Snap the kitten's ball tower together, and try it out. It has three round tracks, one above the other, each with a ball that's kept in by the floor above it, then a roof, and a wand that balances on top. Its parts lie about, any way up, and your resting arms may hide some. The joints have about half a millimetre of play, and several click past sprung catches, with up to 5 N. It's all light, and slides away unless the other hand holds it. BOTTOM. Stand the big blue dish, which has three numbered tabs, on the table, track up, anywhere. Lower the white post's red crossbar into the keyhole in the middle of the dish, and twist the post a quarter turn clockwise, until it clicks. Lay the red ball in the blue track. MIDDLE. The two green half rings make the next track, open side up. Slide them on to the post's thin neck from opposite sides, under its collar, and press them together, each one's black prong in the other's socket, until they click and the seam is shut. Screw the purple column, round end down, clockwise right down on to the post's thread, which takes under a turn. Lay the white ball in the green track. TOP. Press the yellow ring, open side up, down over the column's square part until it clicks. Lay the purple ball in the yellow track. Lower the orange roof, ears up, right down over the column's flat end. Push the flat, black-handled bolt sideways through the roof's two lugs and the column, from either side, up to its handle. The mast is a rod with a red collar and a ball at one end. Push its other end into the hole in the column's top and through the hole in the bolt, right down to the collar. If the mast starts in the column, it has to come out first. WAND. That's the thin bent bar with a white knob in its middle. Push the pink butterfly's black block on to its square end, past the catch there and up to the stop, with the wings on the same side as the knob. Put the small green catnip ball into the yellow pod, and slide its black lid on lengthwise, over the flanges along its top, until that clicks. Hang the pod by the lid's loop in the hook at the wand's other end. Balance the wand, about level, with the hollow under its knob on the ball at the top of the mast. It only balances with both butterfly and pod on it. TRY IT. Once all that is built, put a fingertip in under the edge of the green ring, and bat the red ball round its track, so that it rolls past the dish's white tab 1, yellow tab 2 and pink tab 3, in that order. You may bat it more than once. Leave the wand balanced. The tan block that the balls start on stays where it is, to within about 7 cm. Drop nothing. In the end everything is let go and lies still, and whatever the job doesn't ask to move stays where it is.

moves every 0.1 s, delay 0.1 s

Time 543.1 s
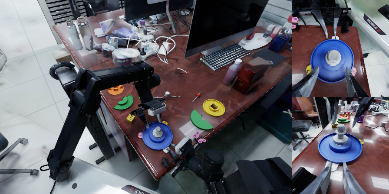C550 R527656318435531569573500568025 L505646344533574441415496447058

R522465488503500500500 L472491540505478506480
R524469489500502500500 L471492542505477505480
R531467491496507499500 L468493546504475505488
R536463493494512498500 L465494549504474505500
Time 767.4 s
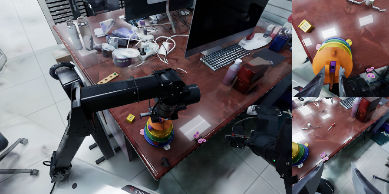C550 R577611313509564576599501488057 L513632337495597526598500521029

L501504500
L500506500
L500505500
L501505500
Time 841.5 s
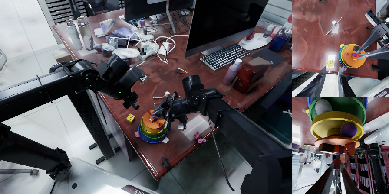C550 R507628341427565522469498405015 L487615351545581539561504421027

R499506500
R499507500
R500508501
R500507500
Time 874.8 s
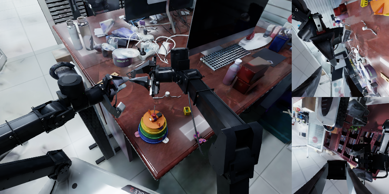C550 R485598363402516513491522403036 L480596356577512562466591524045

R499494498 L499493502
R499493498503499501490 L499495502
R499493498503499501490 L499496502
R499493498 L498496502
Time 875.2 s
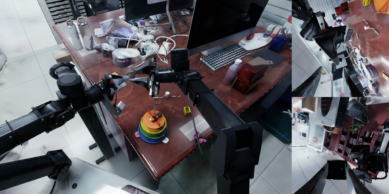C550 R484598363402516513491522403036 L480595356577510562467591525045

R499493498 L498496502
R500493498 L499496502
R500493498 L499497502
R500494498 L499497502
R499493498 L499496502
R499493498 L499497502
R499494498 L498497502
R500494498 L498497502
R500493499 L499497502
R500493499 L499497502
R500494498 L499497502
R500495498 L499497502
R500495498 L499497502
R500495498 L499497502
R500494499 L499497502
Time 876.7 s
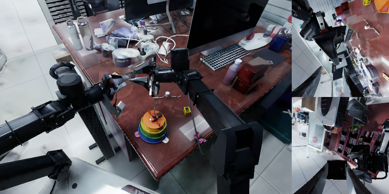C550 R484598363402516513491522403036 L480595356577510563467591525045

R500494499 L499497502
R500494499 L499497501
R500495498 L499498500
R500495498 L499498500
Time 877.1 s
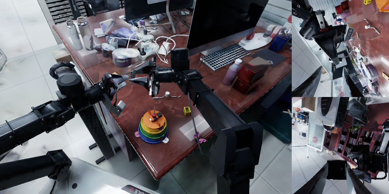C550 R484598363402516513491522403036 L480595356577510563468591525045

R500495499
R500494499
R500494499
R500495499 L506501506
R500495498 L511503511499501500500
R500495499 L512502511
R500495499 L510501508
R500495499 L508499506
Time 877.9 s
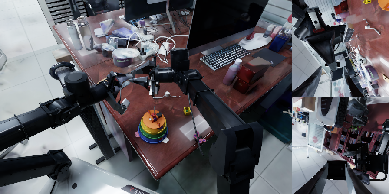C550 R484598363402516513491522403036 L484597360577511563467591524045

R500494499 L507499505
R500495499 L507499505
R500495499 L507500505
R500495498 L506500505500501499500
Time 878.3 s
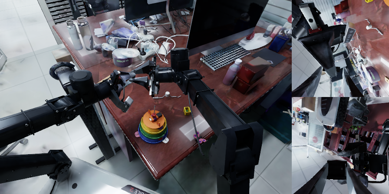C550 R484598363402516513491522403036 L486597363577511563467591524045

R500495499 L505499504
R500495499 L503498501
R500495498 L502498500
R500496498
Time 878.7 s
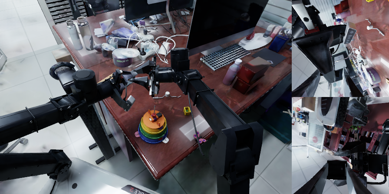C550 R484598363402516513491522403036 L487597364577511563468592524045

R500496499
R500495499
R500496499
R500496499
R500496499
R500496499
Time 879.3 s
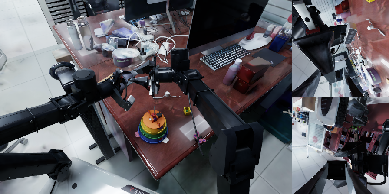C550 R484598363402516513491522403036 L488597363578510562468592524045

R500496499
R500496498
R500496499
R500497499
R500498499
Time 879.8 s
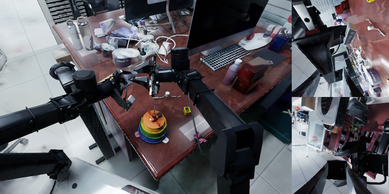C550 R484597363402515512491523403036 L488597363578510562468592524045

R500498499
R500498499
R500498499
R500498499
R500498499
R500498499
R500498499
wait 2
L500500500500500500460
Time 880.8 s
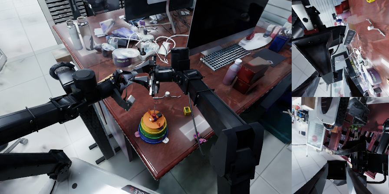C550 R484597363402515512492524403036 L488597363578510562468592524045

L500500500500500500460
L499504500499500501467
L499504501499499501468
L499504500499500501468
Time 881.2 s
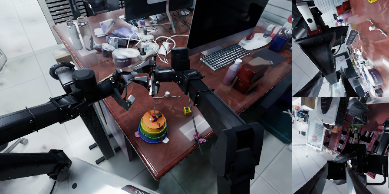C550 R484597363402515512491523403036 L488596363578509561470592525032

L499504500
L499504500
L500504500
L500504500
L500504499
L500504499
L500504500
L499504500
L500504499
L500504500
L500504500
L500504499
L500504499
L500504500
L499504500
L500504500
L500504500
L500504499
L500504499
L500504500
L499504500
L500504500
L500504500
L500504500
L500504499
R498503500 L500504500
R497506500 L500504500
R498505500500500500514 L500503499
R498504500500500500514 L500502499
R498503500501500500511
R498504502
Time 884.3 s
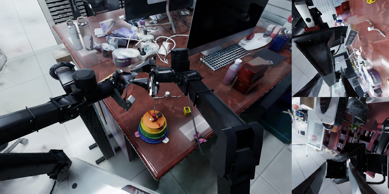C550 R484597362402514511492524403048 L488597363578510561469592524032

R498504502
R498504502
R498505502
R505504501
R512503501
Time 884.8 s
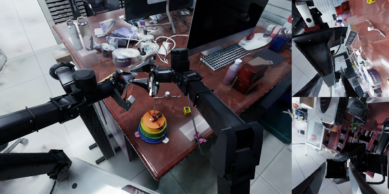C550 R484597362401513511493524403048 L488597363578510561469592524032

R523501500
R531501499499502498500
R535503497500502497500
R535505494502502497500
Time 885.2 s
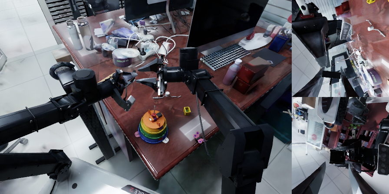C550 R495595361402514512492525404048 L488597363578510561469592524032

R532514493512506493500
R530521493522509489500
R530527495531511484488
R530529497536511481488
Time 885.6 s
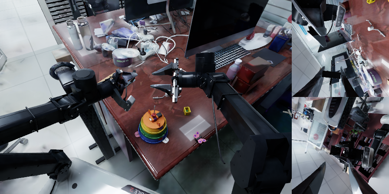C550 R507600357405519523488547412044 L488597363578510561469592524032

R531534498538511477493
R533536498540511474500
R535539498541510468500
R536540499541510464500
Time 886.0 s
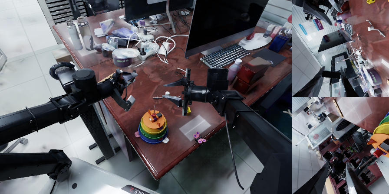C550 R519611353416530545500583445037 L488597363578510561469592524032

R536542498539508460500
R537542498537507457500
R537542499534506454500
R537542500531505452500
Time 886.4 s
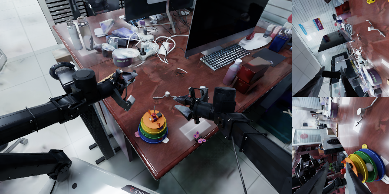C550 R532625350438540567541590485037 L488597363578510561469592524032

R535541501526504452500
R534539501522503452500
R531536502518502454500
R529534502515502456500
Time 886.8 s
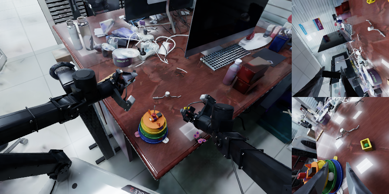C550 R543638349464547581583555506037 L488597363578510561469592524032

R526532504511502459500
R525532505507502461500
R521531512504502469500
R517532517502502476500
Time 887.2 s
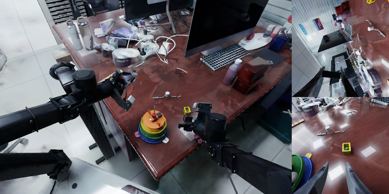C550 R550649351485549586599513510037 L488597363578510561469592524032

R511521512501502486500
R507508505501502493500
R505502502501502497500
R505504500500502498500
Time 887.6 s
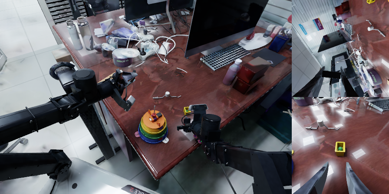C550 R551653354489549587599503511037 L488597363578510561469592524032

R505505500499502498500
R504506499499502498500
R503506499498502498500
R504506499498502498500
R504506499498502498500
R504506499498502498500
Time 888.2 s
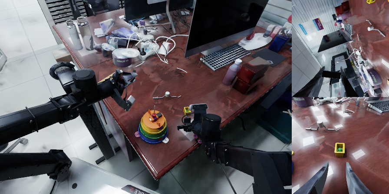C550 R552652354489548587599502511037 L488597363578510561469592524032

R503507499498502498500
R503507499498502498500
R504507498499502498500
R504507498499502498500
R503506499498502498500
R503507499498502498500
R504507498498502498500
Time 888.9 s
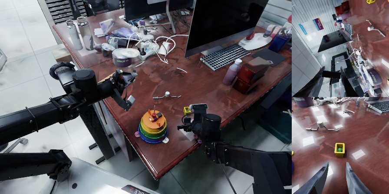C550 R552652354489548587599502511037 L488597363578510561469592524032

R504507498498502498500
R504507499498503498500
R503507498498503498500
R504507498498502498500
R504507498498502498500
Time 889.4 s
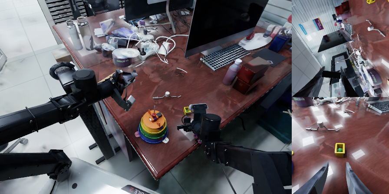C550 R551652354489548587599502511037 L488597363578510561469592524032

R504507498498502499500
R504507499498502499500
R504507498498502498500
R504507498498503498500
R504507498498503498500
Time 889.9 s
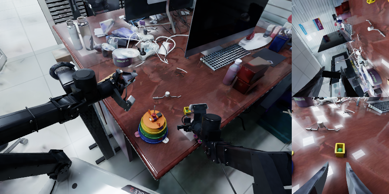C550 R552652354489548587599502511037 L488597363578510561469592524032

R503511506498502498500
R503515513498502498500
R502516514
R502513511
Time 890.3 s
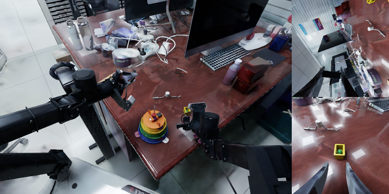C550 R551655358489549586599502511037 L488597363578510561469592524032

R502510510
R503509508
R503509507
R503510506
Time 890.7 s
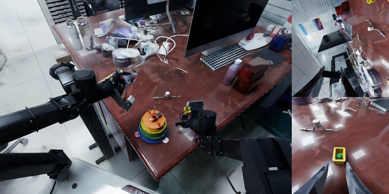C550 R551656361489549586599502511037 L488597363578510561469592524032

R503510506
R503510506
R503508503
R503507501
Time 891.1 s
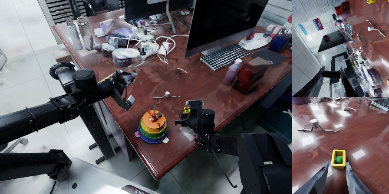C550 R551658364489549586599502512037 L488597363578510561469592524032

R503506500
R503506499
R503506499
R504506499
R504507499499502498500
R504507499499502498500
R504506499499502498500
R504507499499502498500
